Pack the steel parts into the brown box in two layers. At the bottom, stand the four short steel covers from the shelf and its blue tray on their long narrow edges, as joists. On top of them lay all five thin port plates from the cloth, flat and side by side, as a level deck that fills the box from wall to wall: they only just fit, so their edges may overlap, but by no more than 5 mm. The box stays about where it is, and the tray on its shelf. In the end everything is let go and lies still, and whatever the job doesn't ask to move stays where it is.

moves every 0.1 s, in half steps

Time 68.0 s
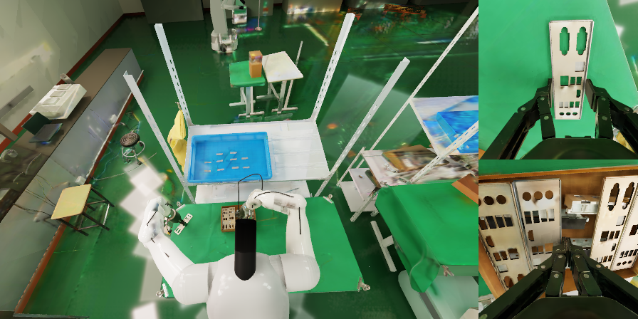C552 R489835384478597513403478495000e562722354 L387843376508599512413501550045e392723318

R506502500 L501504496500502500460
R504502499 L495504493498500501460
L499502496498500501460
L501502497
R504500501 L501502497
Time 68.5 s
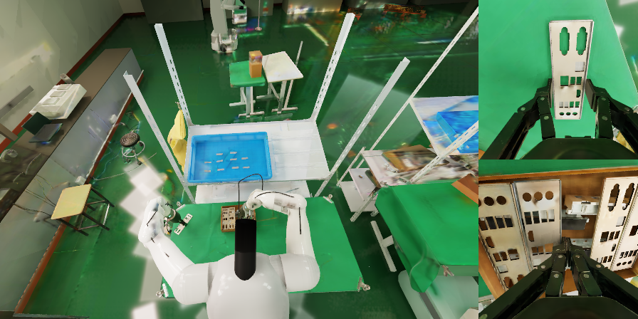C552 R490835383478597513403478495000e562722354 L387843376508599512413501550045e391722318

hold
hold
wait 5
R498478501 L501478497
R496456499 L501454497
R499436503501500502514 L506420504502498499490
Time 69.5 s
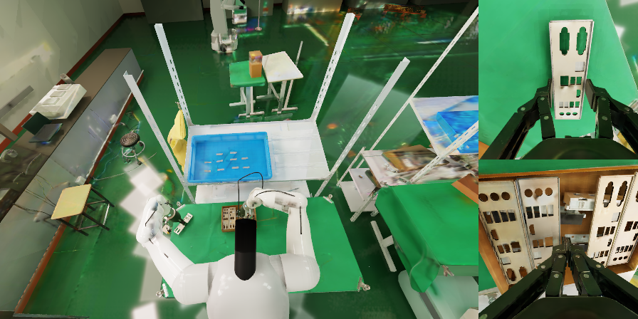C552 R491830383479597513402479496001e563719354 L388837375508599511413502550045e390719317

R503430501501500502506 L515400505502496499490
R534444505498500501516 L541410507502492499490
R553460505496498501511 L560428508501488497490
R588474509494500502532 L588456509499488496490
R599478509494500502526 L602474512501484496490
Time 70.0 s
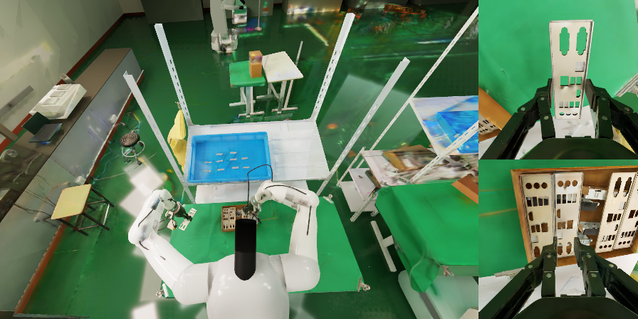C552 R505820384478597510402479494029e575711352 L403820377509599512408504539045e388711316

R610482512496502501540 L619490513501486496490
R607482513499502503528 L618494515501484496490
R605482514501502504540 L621496516501484496490
R600482513503504503527 L621496516501486496490
R578486510503504501527 L620496515501486496490
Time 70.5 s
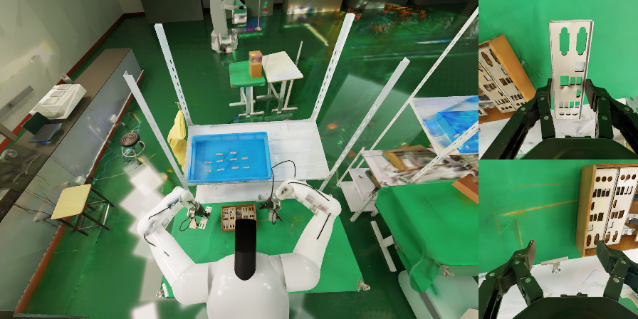C552 R533816387478597510402478495084e594709343 L433819379511599513403508523045e395711324

R553490506503502501515 L622496514501484496490
R519492506501500502509 L622496514499484496490
R502494506 L624498513499484496490
R491496505 L622498514501484496490
R491496503 L621498512501486496490
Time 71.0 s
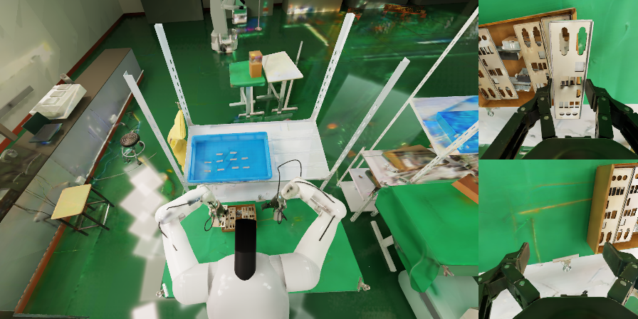C552 R539815387478597510402479496095e598708340 L461819382513598514401512506045e410711336

R491496503 L621496512500486494490
R491496503 L619496511500484494490
R491498503 L591496510501488496490
R494498502 L569496509501492497490
L534498507
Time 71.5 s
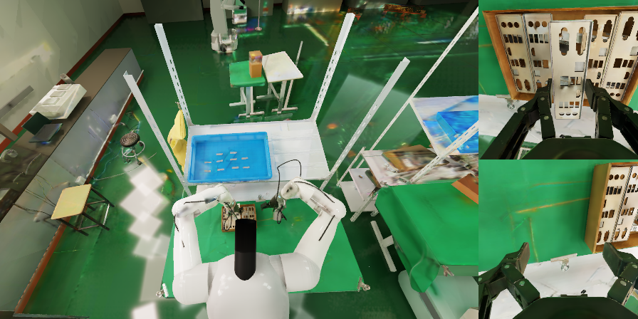C552 R538815387478597510403478495095e598708341 L485819384515598515401516494045e427712343

L514498504
hold
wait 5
L503520501
L504536501
L503536497
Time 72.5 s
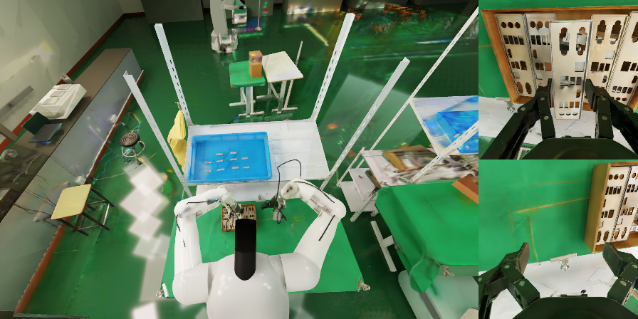C552 R538815387478597510403478495095e598708341 L487823384515598515401516493045e429714343

L504528499499502498490
L502526499
L497526499
L496520499
L497518499
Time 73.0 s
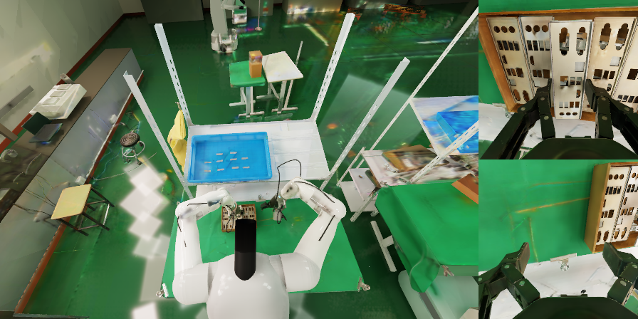C552 R538815387478597510403478495095e598708341 L488828384516598515402517495045e429718343

L497514499
L497514499
L498514501
L499516498
L500510500500500500514
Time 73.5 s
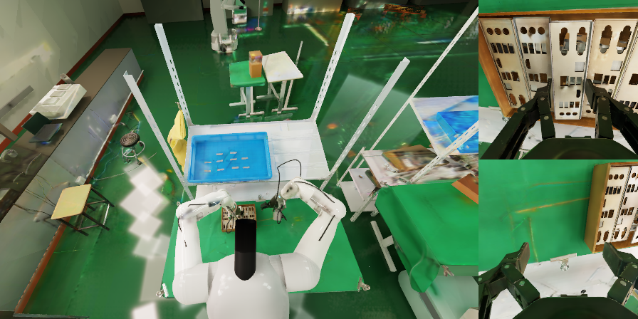C552 R538815387478597510403478495095e598708341 L487831384516598515402517494046e429720342

L501506497500500500508
L500502500500500500506
hold
hold
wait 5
L500482500
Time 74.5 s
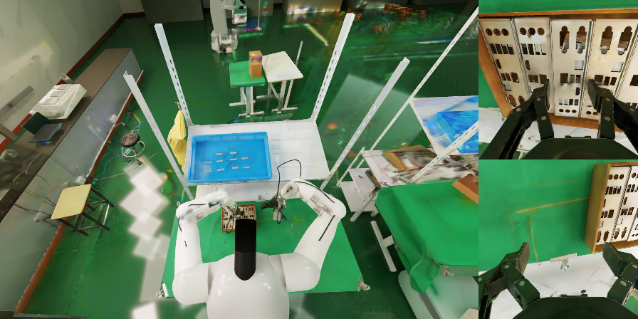C552 R538815387478597510403478495095e598708341 L487831384515598515402516494053e429719342

L500462500
L497430503500500500506
L492410503500498500506
L480404505502498499528
L472408504502500499525
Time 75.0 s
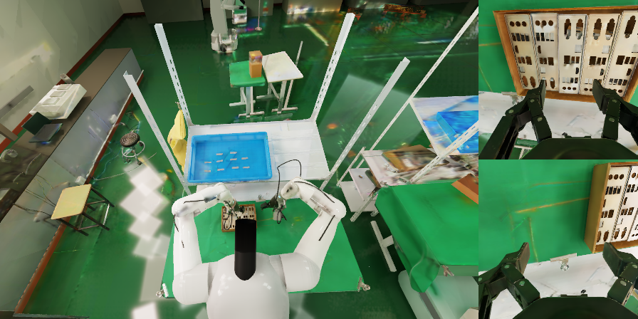C552 R538815387478597510403478495095e598708341 L485813384516598515402517494071e427709343

L472430504500500500529
L480448503500500500516
L488474502500498500509e492470496
L495488504e495480498
L496498501
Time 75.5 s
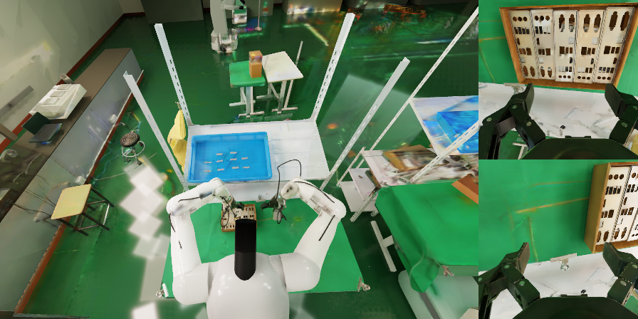C552 R537815387478597510403478495095e598708341 L482805384516598515402517494094e424701342

hold
hold
hold
hold
hold
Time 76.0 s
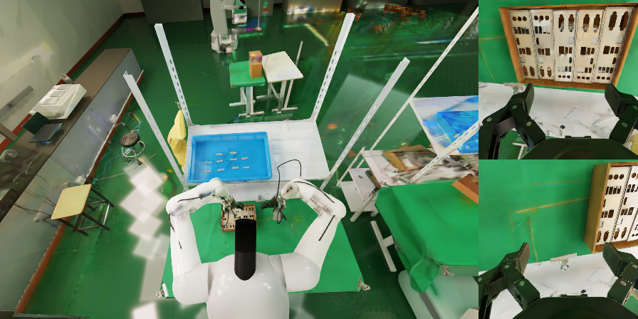C552 R537815387478597510403478495095e598708341 L482805384516598515402517494094e424701342

hold
hold
hold
hold
hold
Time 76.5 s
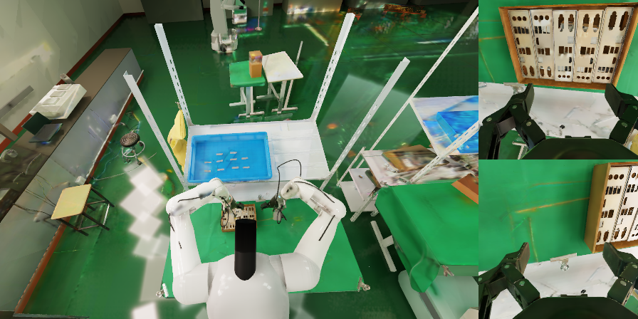C552 R537815387477597510403478495095e598708341 L482805384516598515402517494094e424701342

hold
hold
hold
hold
hold
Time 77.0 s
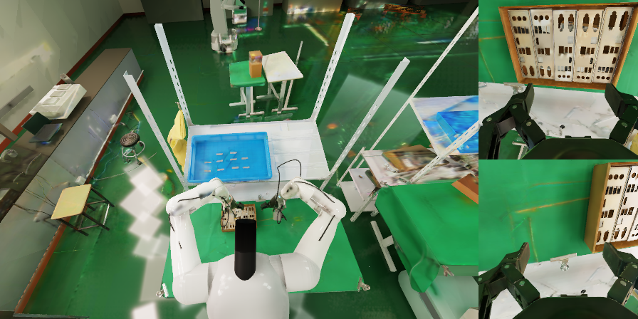C552 R537815387477597510403478495095e598708341 L482805384516598515402517494094e424701342

done
